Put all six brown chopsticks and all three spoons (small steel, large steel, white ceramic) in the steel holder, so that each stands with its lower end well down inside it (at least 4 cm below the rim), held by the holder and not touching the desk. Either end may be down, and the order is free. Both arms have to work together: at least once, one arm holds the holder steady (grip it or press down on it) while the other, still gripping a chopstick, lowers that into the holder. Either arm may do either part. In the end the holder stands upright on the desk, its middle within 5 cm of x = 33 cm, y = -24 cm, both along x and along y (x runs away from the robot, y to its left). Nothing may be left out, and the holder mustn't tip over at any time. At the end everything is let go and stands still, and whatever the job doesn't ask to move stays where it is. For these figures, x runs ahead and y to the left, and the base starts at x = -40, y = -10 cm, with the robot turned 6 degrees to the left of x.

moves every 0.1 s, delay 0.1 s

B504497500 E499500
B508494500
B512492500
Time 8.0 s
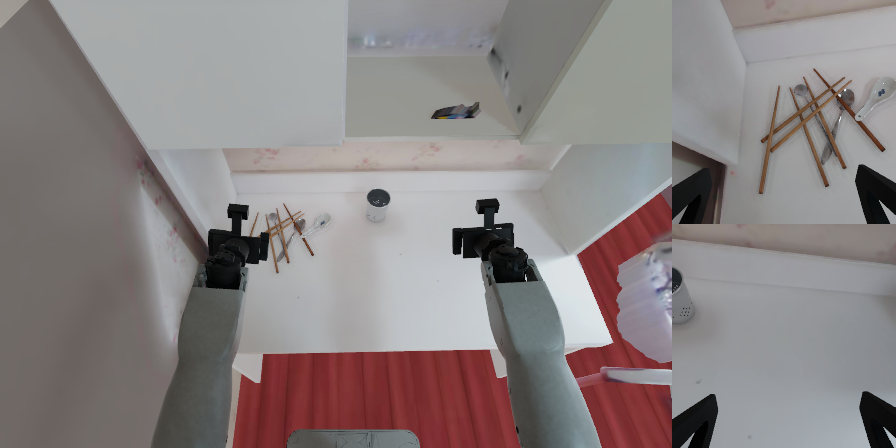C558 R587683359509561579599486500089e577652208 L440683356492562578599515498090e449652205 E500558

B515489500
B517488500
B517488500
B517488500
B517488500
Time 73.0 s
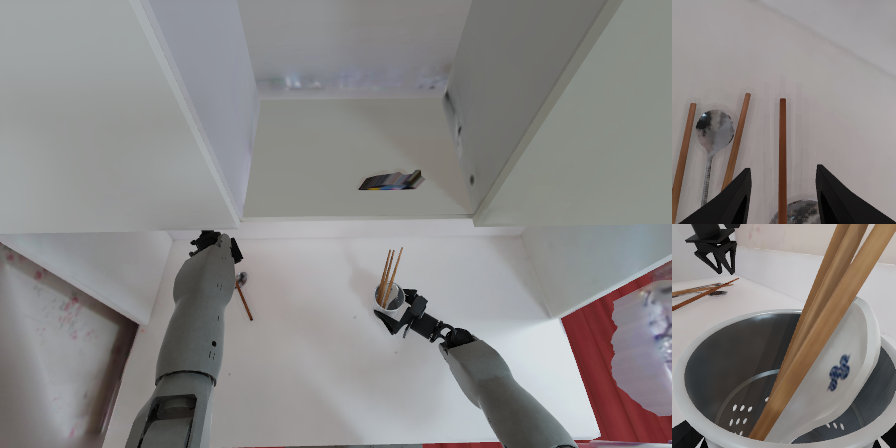C557 R536723329419508558558501582076e593650215 L423726360484594532589499546040e451646240 E500558

L499516497e489499502
L497511501e487498503
L495509502
L489506503
L491504503501500501490
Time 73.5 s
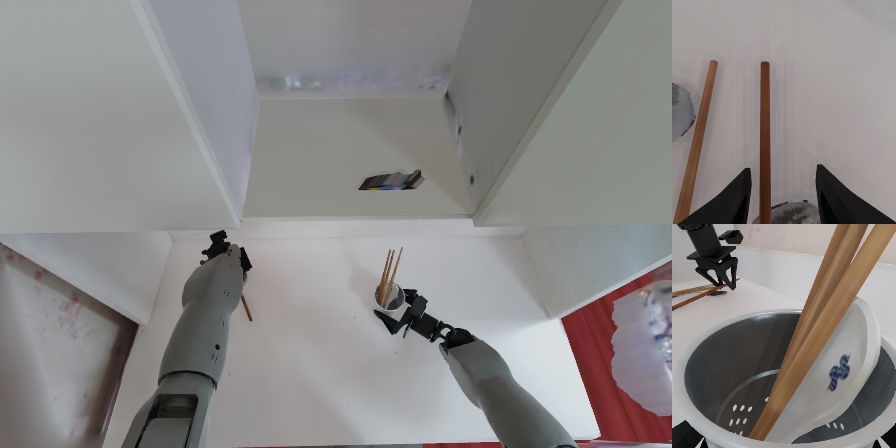C557 R536723329419508558558501582076e593650215 L426734358486594531589498546040e449646240 E500558

L495504501500500501490
L495502501500500501476
L496500502500500501483e490499500
L497499503501500501487e488499500
L493499502
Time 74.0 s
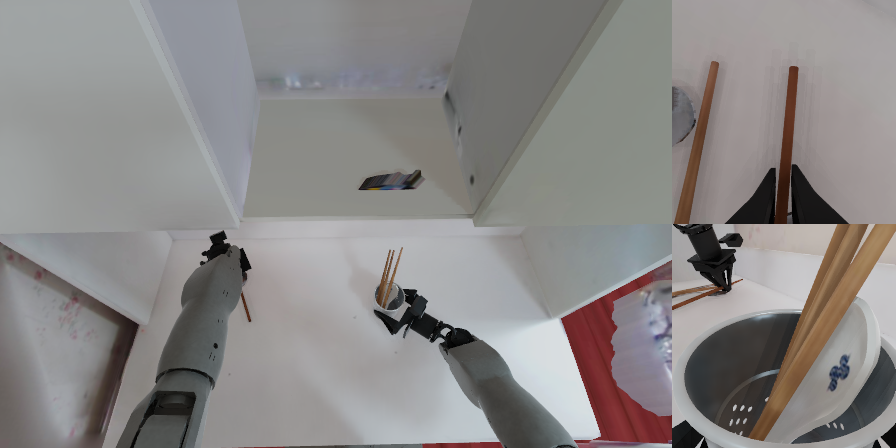C557 R536723329419508558558501582076e593650215 L427736358486594531589498545009e448645241 E500558

L490498502501499501492
L496499501500499500494
L502486501501500501500
L502471501502500501500e490504484
L511456502506503501500e488506474
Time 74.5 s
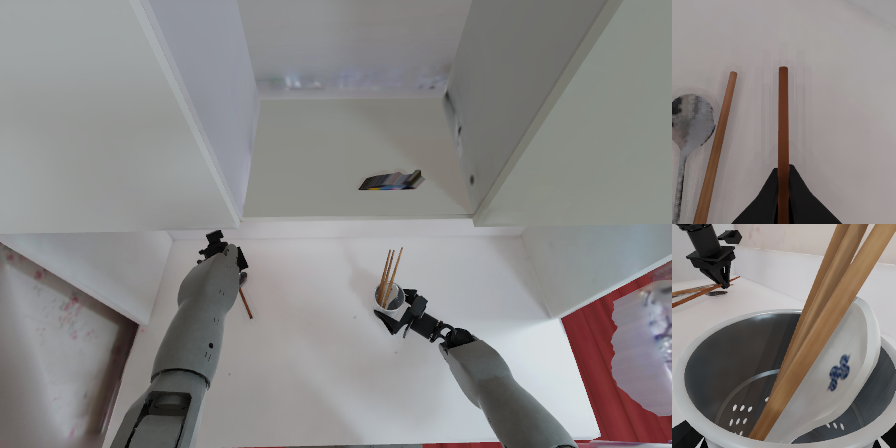C557 R536723329419508558558501582076e593650215 L424732358484594531589500547006e446645239 E500558

L514452499507505503496
L530457496509508504496
L544463496510511503496
L556469495512513503496e486504469
L560472494513514502496e483501472
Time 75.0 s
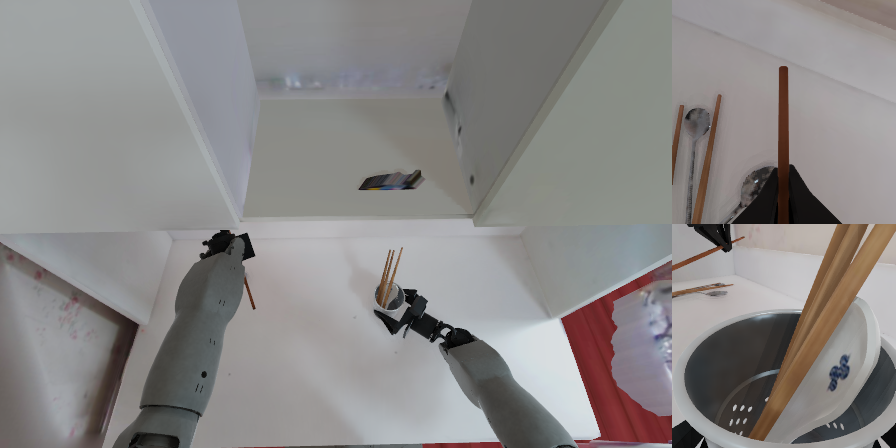C557 R536723329419508558558501582076e593650215 L437708360484586548594498535006e443648227 E500558

L555472491513515502496
L549471491514513503496
L554472489514514501496
L560473486514515499496
L560474482514515499496
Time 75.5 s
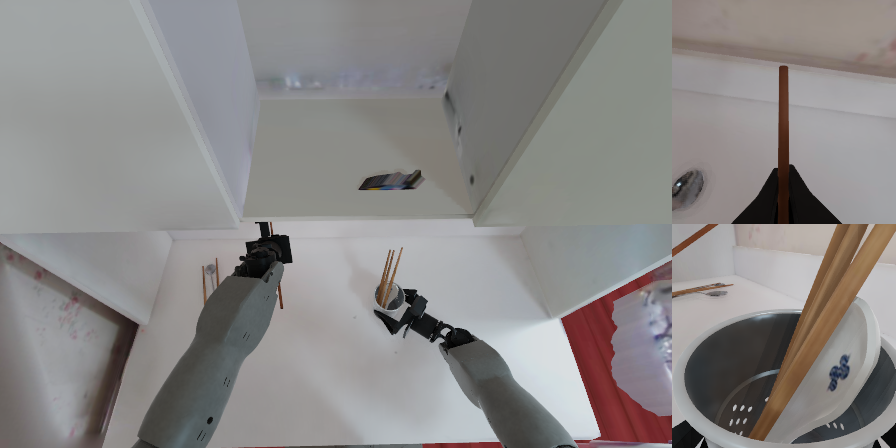C557 R536723329419508558558501582076e593650215 L466692357496571570599495510006e437648216 E500558

L555474481514514499496
L555474479514515497496
L555473478514515497496
L554474475514515496496
L554474473515516494496
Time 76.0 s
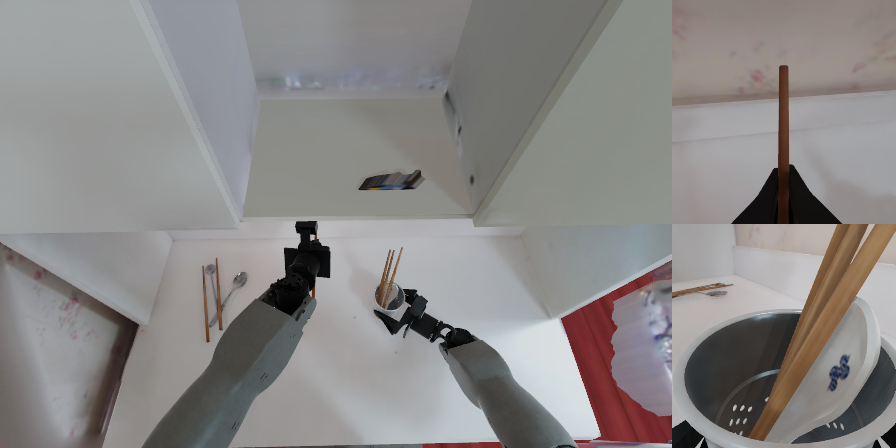C557 R536723329419508558558501582076e593650215 L495677349518550585598493483006e432646208 E500558

L553474470515517493496
L551475469515517493496e495499487
L550476471515516491496e500501489
L551479472515515489496
L550486484516512487496
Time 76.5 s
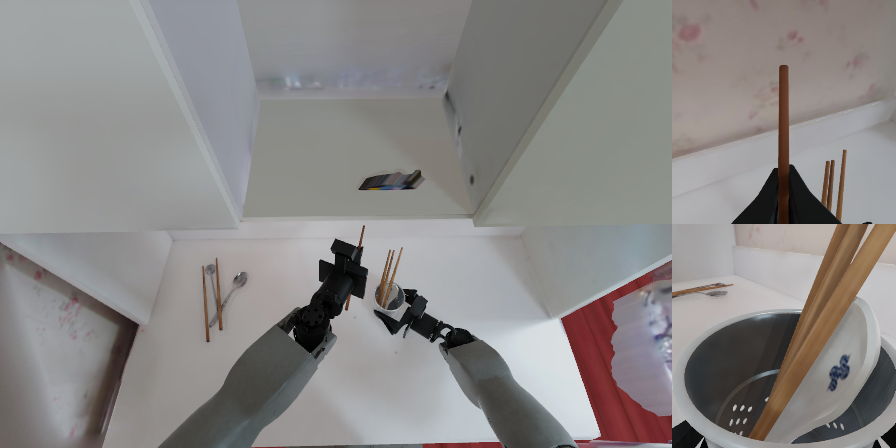C557 R536723329419508558558501582076e593650215 L521662336548520585588491453006e430645204 E500558

L549492495518508486496
L538502508514502489496
L531504513511500490496
L518503509506499494496
L508501504502500498496
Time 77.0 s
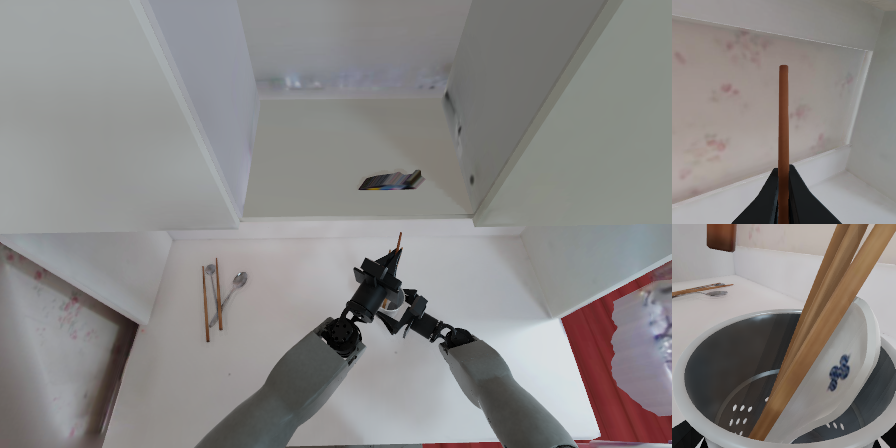C557 R536723329419508558558501582076e593650215 L540660335557489582581488442006e440649207 E500558

L503501499
L500502498
L500503498
L500503498
L500502499
L500502499
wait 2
L500512499499499499506
L501523498
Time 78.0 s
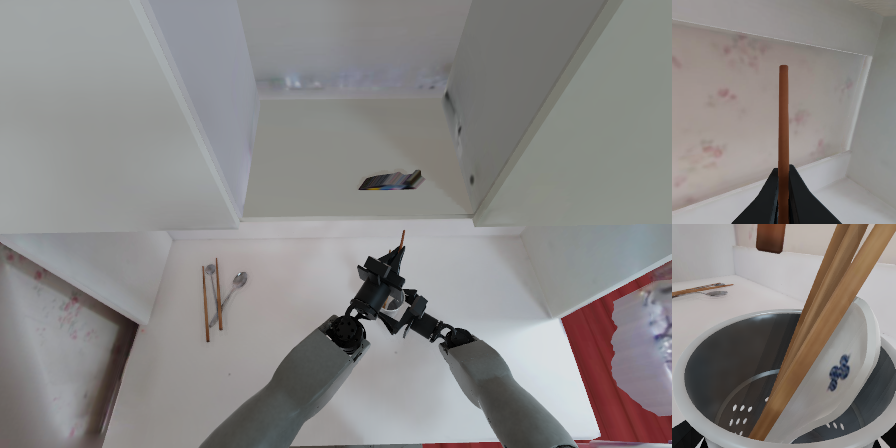C557 R536723329419508558558501582076e593650215 L541660336556488582581488442006e442649208 E500558

L502535496
L503544494
L504541492
L503538494
L503533495
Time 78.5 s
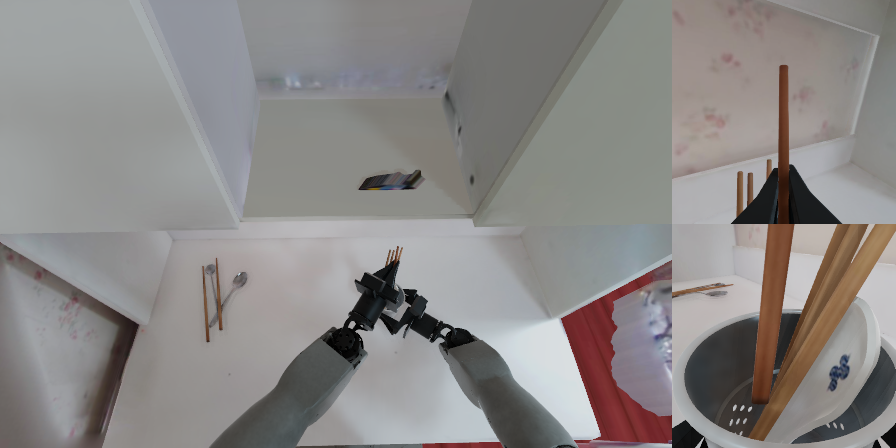C557 R536723329419508558558501582076e593650215 L540676334556488582581488443006e445650208 E500558

L504531495
L504528495
L504526497
L503516499500500500521
L504506501500500500521e509503499
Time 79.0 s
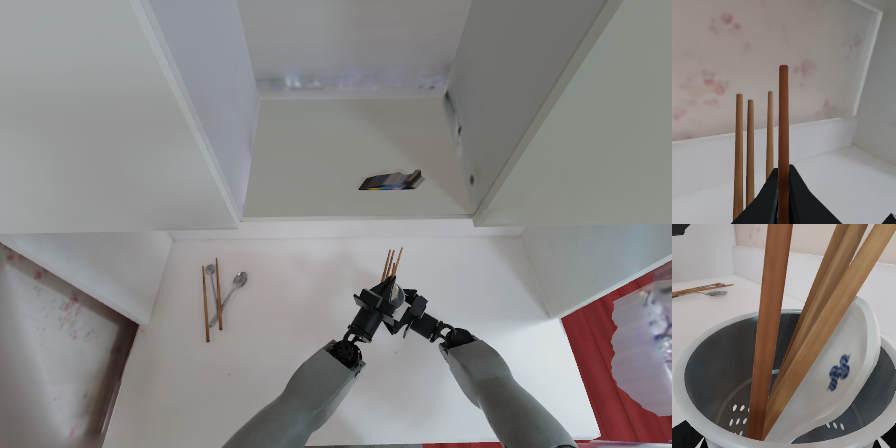C557 R536723329419508558558501582076e593650215 L540691332555489583582487444009e450651208 E500558

L503501501501500500514e507502498
L504501500
L496499488
L487496477
L470497467497499502500
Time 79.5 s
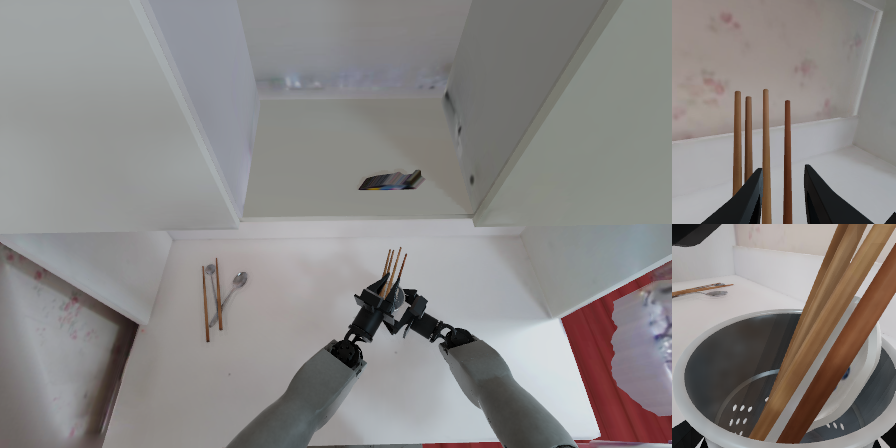C557 R536723329419508558558501582076e593650215 L540689331555487582581487443026e450650207 E500558

L454504465493497505500
L440511479488493509500
L434515494485490511500
L435513503484490511500e471488477
L438509505484490510500e476489481
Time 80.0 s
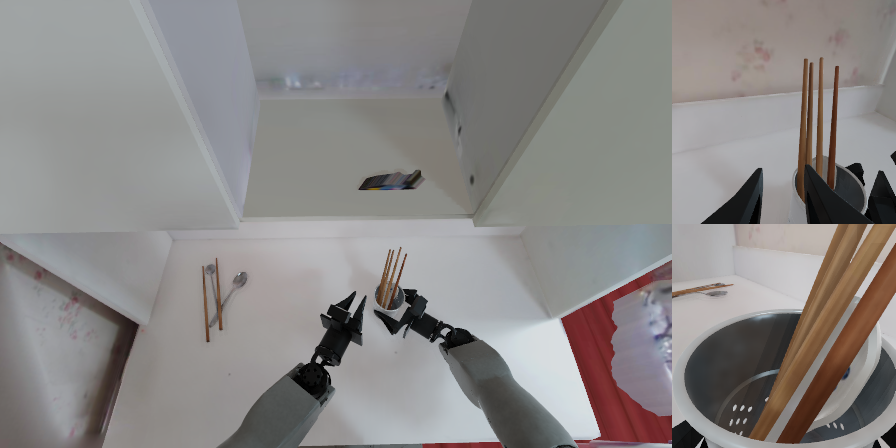C557 R536723329419508558558501582076e593650215 L516692322547509588588489454026e433645192 E500558

L439511504483489509500
L442515500482490509500
L440516502482490508500
L437514506483489507500
L438514507483489506500
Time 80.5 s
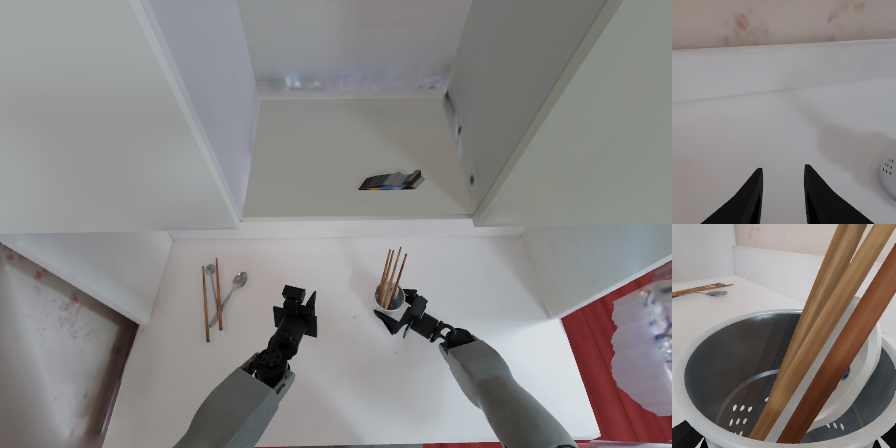C557 R536723329419508558558501582076e593650215 L485698325526542587596492475026e422640187 E500558

L441515507483490505500
L441516508482490504496e498501505
L440518509482490504500e501504509
L441517511483489503500
L444520511483489502500
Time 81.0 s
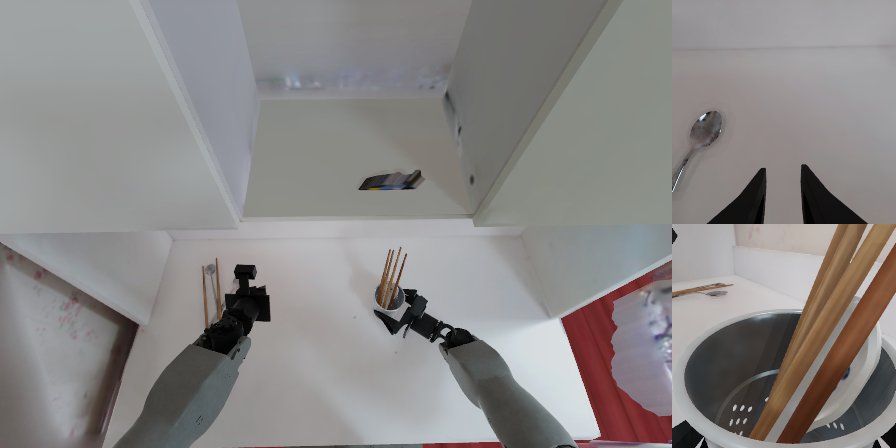C557 R536723329419508558558501582076e593650215 L452704330506568573600496495022e418639191 E500558

L445519512483489501500
L443518514484489500500
L441517516484489500500
L442517516483489499500
L446520515485489499500
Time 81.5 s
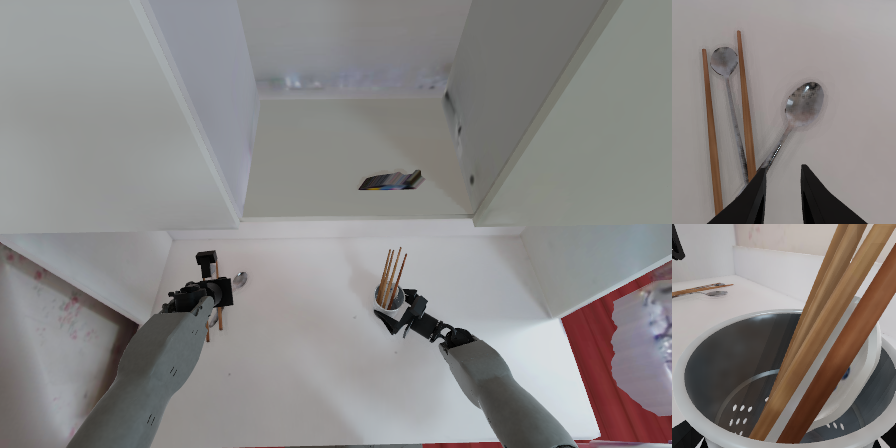C557 R536723329419508558558501582076e593650215 L424714334494588548599498515022e417640203 E500558

L450521515487490498500e489494543
L466526510492494499500e484491534
L477528507497499500500
L483516504
L492507501
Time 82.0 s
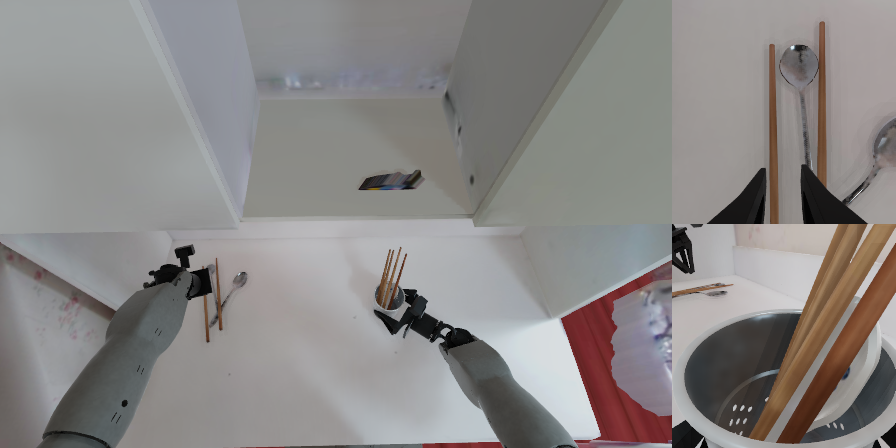C557 R536723329419508558558501582076e593650215 L407725339493594534597499525022e414638218 E500558

hold
L502502500
L502502500
L501502500
hold
L501502499
hold
L501504501
L501506502
L502508503
L500508503e493496508
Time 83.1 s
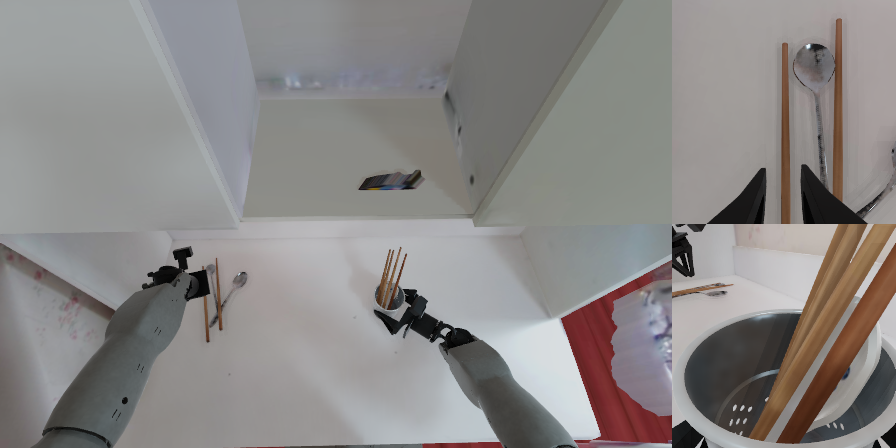C557 R536723329419508558558501582076e593650215 L406727339492594534597500525022e413637220 E500558

L501509502e490495508
L500507501
L491504502
L493504503
L497506501e493496507
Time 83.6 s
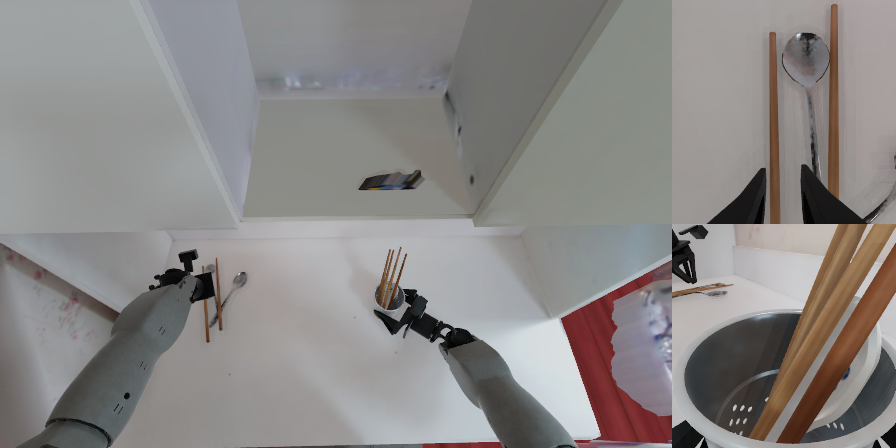C557 R536723329419508558558501582076e593650215 L408731340492594533597499525022e412636222 E500558

L499507501e493496507
L496507501
L493505502
L496505502
L498506502
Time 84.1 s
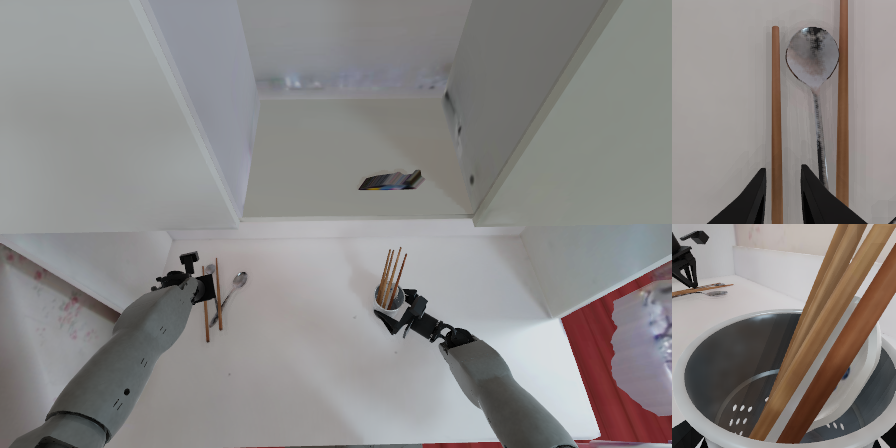C557 R536723329419508558558501582076e593650215 L407734340492594533597499525022e411635224 E500558

L499507501e496497507
L499507501e494496507
L498505501
L500500500
L500500500
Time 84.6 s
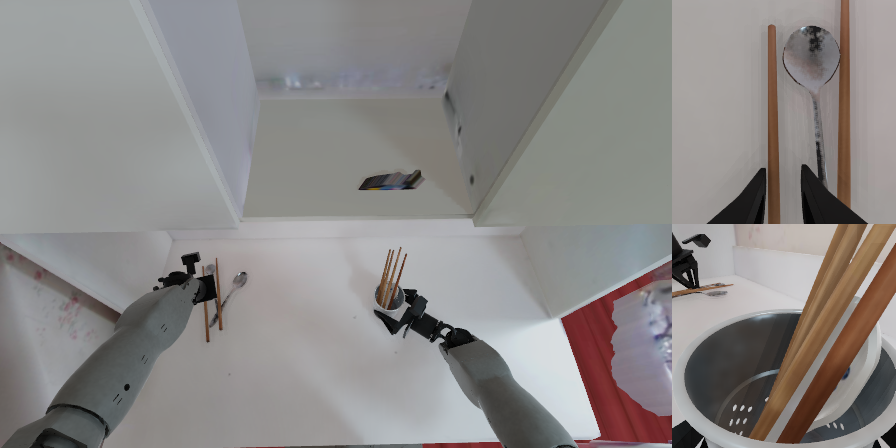C557 R536723329419508558558501582076e593650215 L408736340492594534597499525022e410634226 E500558

hold
hold
hold
L499502499500500500487
L500502500500500500488
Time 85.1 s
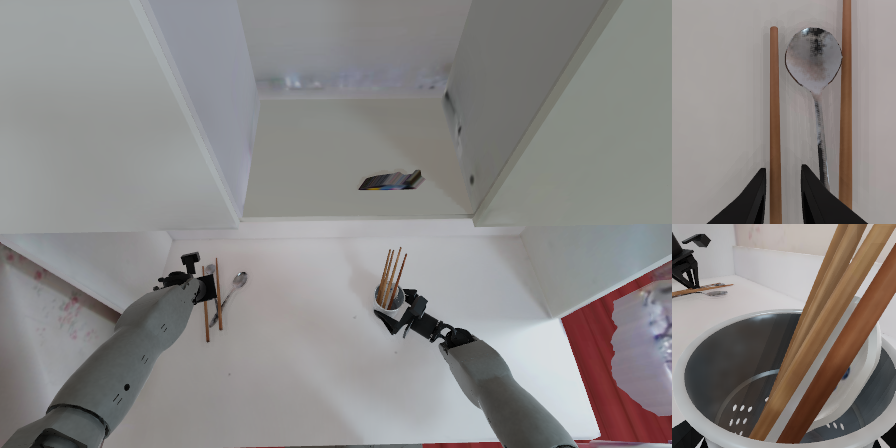C557 R536723329419508558558501582076e593650215 L407736340492594534597499525018e410634226 E500558

L499502500500500500486
L500502500500500500493
L500501500500500500495
L500501500500500500495e494496503
L500487500501500500495e486493496
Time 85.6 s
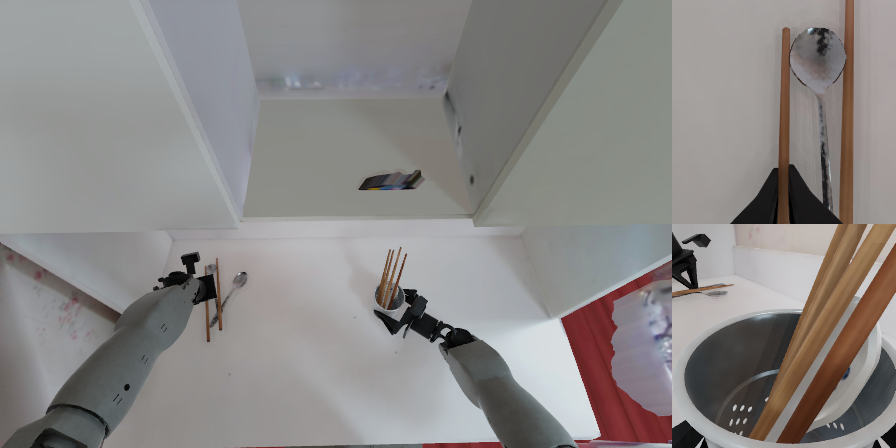C557 R536723329419508558558501582076e593650215 L407736340492594534597499525006e409634225 E500558

L499471500502501500495
L507456501505502502495
L515451501507504503495
L536458500510507502495
L550465500512510502495
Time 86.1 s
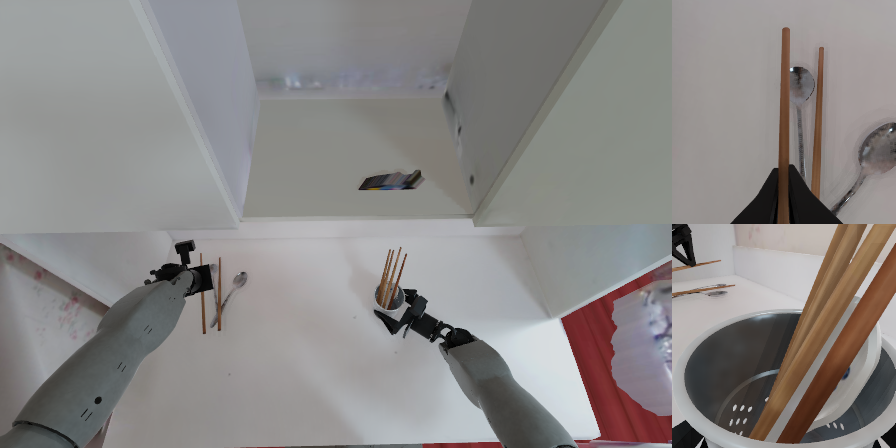C557 R536723329419508558558501582076e593650215 L411717342491590542597500522006e402630219 E500558

L558472498513511502495
L564476498514512501495
L563476498514511500495
L563475498514511500495
L564474497515512499495
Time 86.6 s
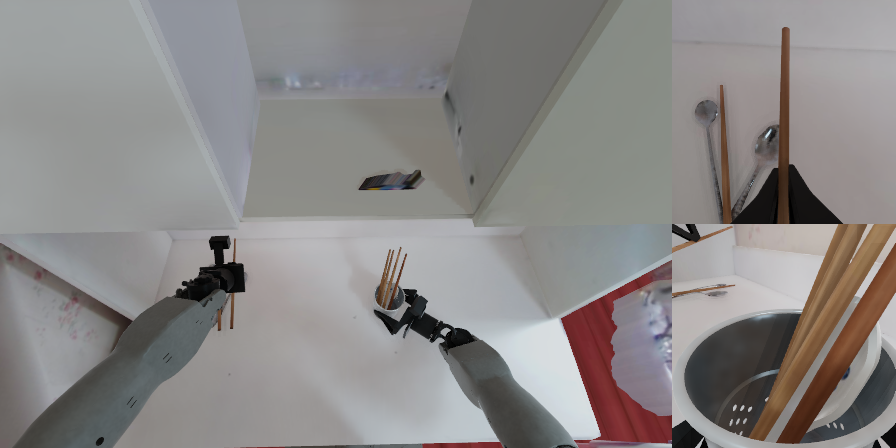C557 R536723329419508558558501582076e593650215 L438702343498577564600500503006e401630212 E500558

L565474497516512498495
L565475494515512497495e513511489
L564476492515512497495e515512489
L567477489515512495495
L566477488515512495495
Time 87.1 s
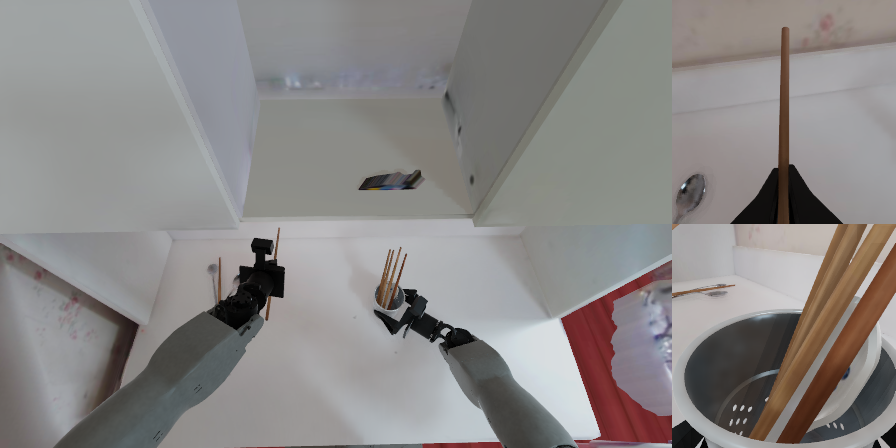C557 R536723329419508558558501582076e593650215 L465689342513559580599501484006e404632208 E500558

L563475488515512494495
L563474488516513494495
L563474487517514493495
L563473487517514491495e519513498
L563475488518513489495e525516499
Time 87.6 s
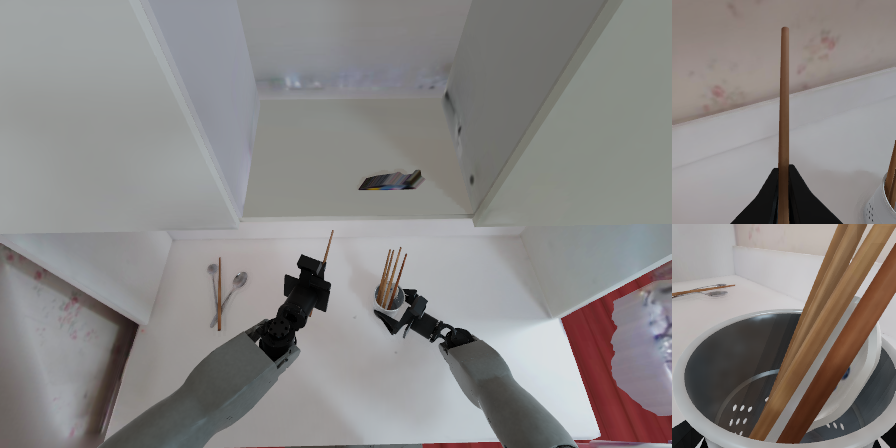C557 R536723329419508558558501582076e593650215 L500676334540530587591500458006e410636207 E500558

L564478487518513488495
L565491490517510488495
L563496497518507487495
L553501504515503488495
L544503507512501490495e552520509
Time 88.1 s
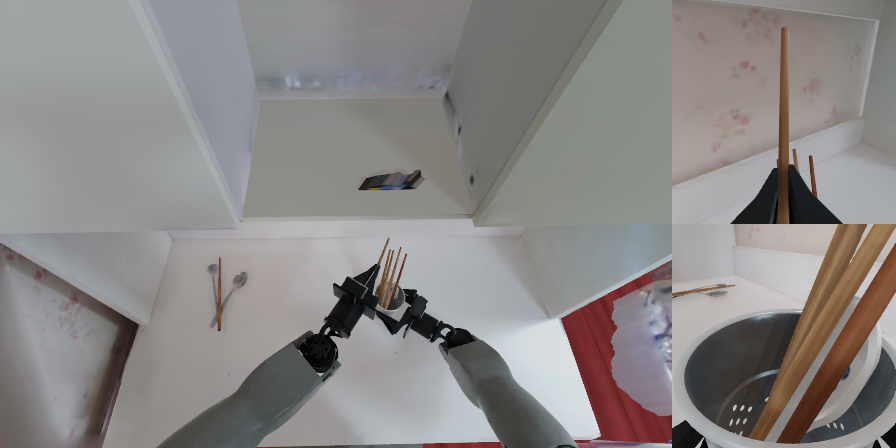C557 R536723329419508558558501582076e593650215 L530669329558492581582499442006e425644209 E500558

L524503505507499494495e533512503
L509502503502499497495
hold
hold
hold
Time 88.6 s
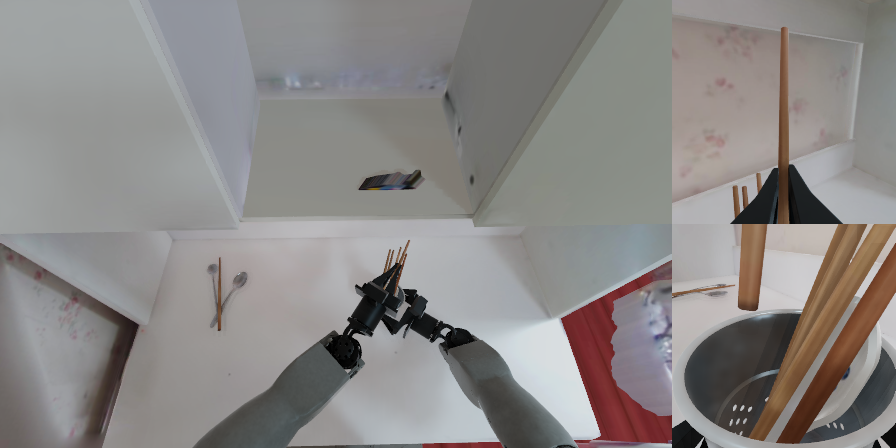C557 R536723329419508558558501582076e593650215 L540670330557482580581499442006e437648211 E500558

hold
hold
hold
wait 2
L500513499500500500506
L499525498500499499500
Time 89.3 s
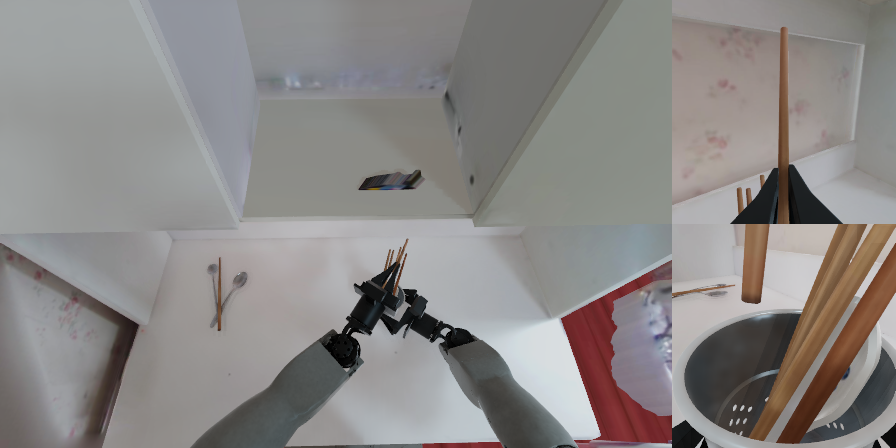C557 R536723329419508558558501582076e593650215 L539669331557481580581498442006e437648211 E500558

L498538497
L500545495
L503540494
L503536495
L502531497
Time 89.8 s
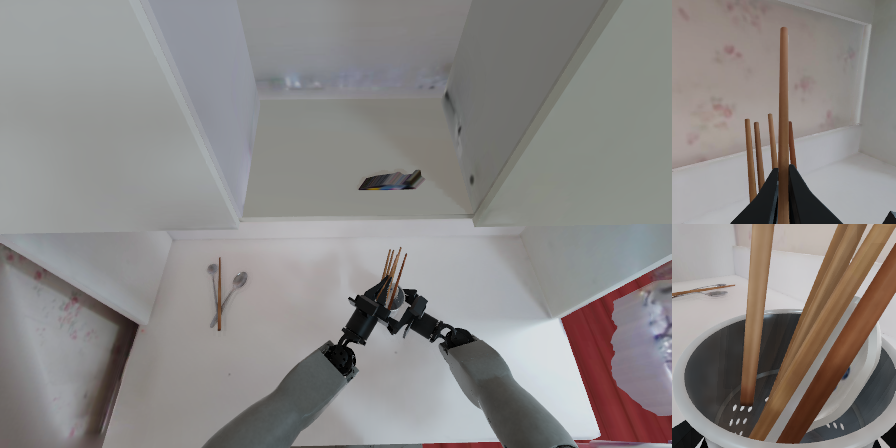C557 R536723329419508558558501582076e593650215 L536686329555481581582498443006e442649212 E500558

L503529498e520505500
L504518499500501500520e516504497
L505508498499500500520
L504503497499500500514
L503504497
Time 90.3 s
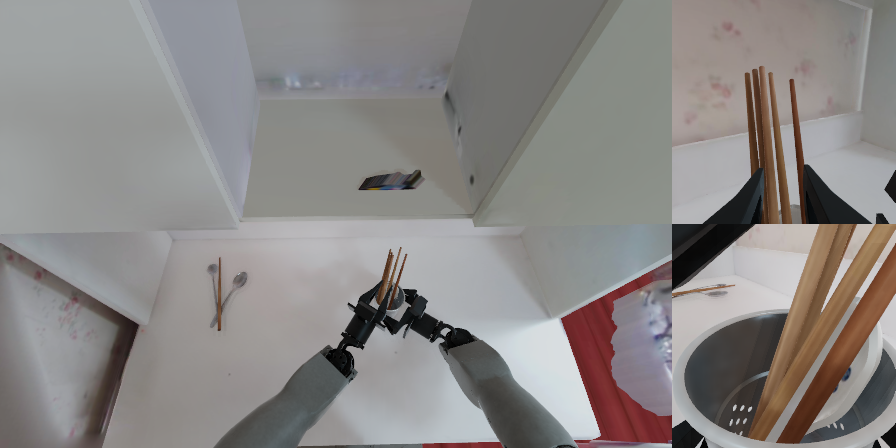C557 R536723329419508558558501582076e593650215 L536695329556481581582498443025e447650212 E500558

L495501486
L486497474
L467498468495498503500
L447507469490495508500e458488454
L438513487485491512500e460486460
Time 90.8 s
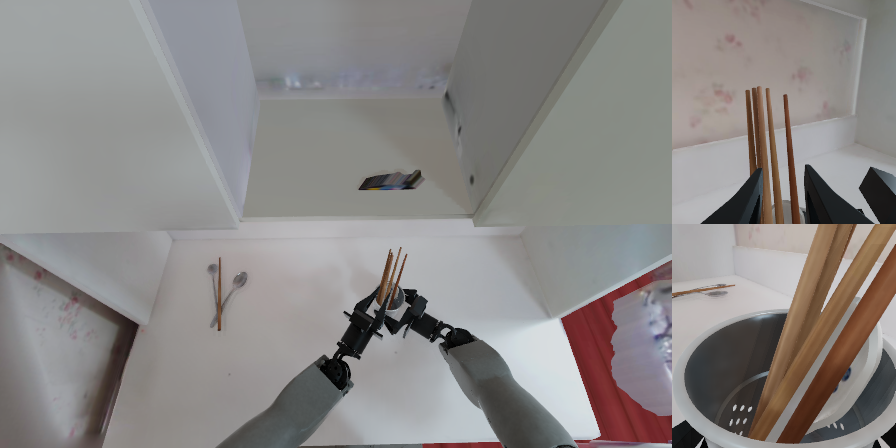C557 R536723329419508558558501582076e593650215 L530691322555484582583497444026e440648205 E500558

L438514502481488513500
L444511509480488512500
L448506512481489511500
L445509514480489511496
L446511513479489510500
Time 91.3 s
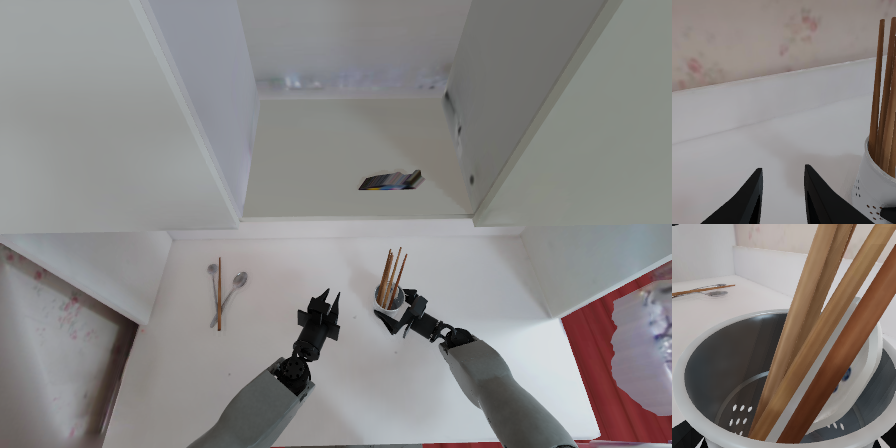C557 R536723329419508558558501582076e593650215 L501697326536523590593501463025e425643194 E500558

L443513514479488509500e490497499
L445513515479488508500e497500503
L445516514479488507500
L447515516479488505500
L446515519478487504500
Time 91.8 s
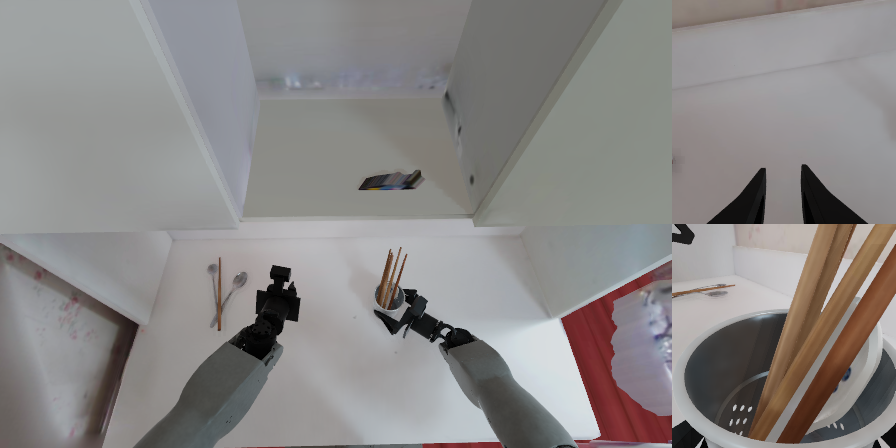C557 R536723329419508558558501582076e593650215 L471703333511560579598504483022e420641197 E500558

L443513524479487504500
L442516525479487504500
L446518524479487502500
L446519524478486501500
L447518524478486500500
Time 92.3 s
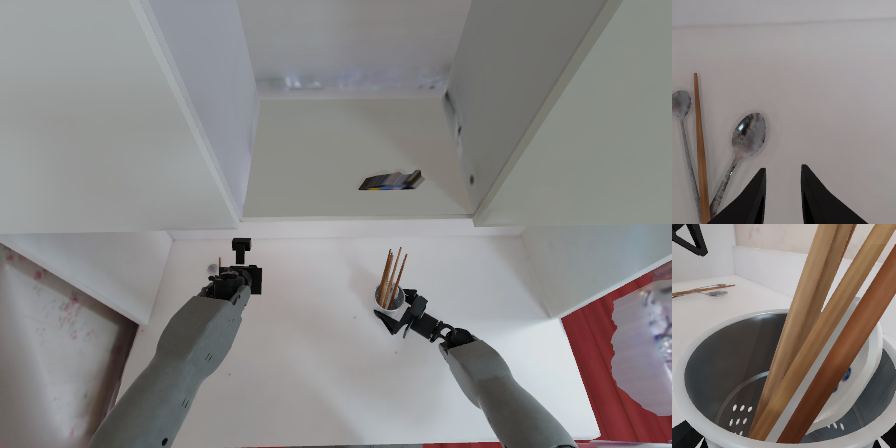C557 R536723329419508558558501582076e593650215 L441711343491586551600508503022e421642212 E500558

L448518525481487499500
L451520525483488498500e479478565
L462526517488493499500e475477551
L459529513493495501500e479479541
L467519509497497502500e488488523
